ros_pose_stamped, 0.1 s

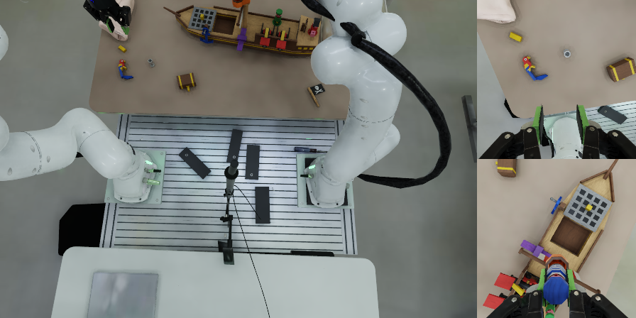R 569 -7 267, -9 27 -96, 93 36 1, 26. L 388 381 252, 0 0 -100, -18 -98 0, 45. Camera -240 -26 1003, 25 0 -97, 3 -100 1
right_pose: {position: {x: 0.5688, y: -0.0068, z: 0.2674}, orientation: {x: -0.561, y: -0.816, z: -0.085, w: 0.113}}
right_gripper: {position: 0.0261}
left_pose: {position: {x: 0.3880, y: 0.3809, z: 0.2521}, orientation: {x: 0.996, y: -0.089, z: 0.001, w: 0.002}}
left_gripper: {position: 0.0454}

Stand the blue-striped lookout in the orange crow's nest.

right_pose: {position: {x: 0.5692, y: -0.0079, z: 0.2568}, orientation: {x: -0.561, y: -0.816, z: -0.085, w: 0.112}}
right_gripper: {position: 0.0004}
left_gripper: {position: 0.0452}
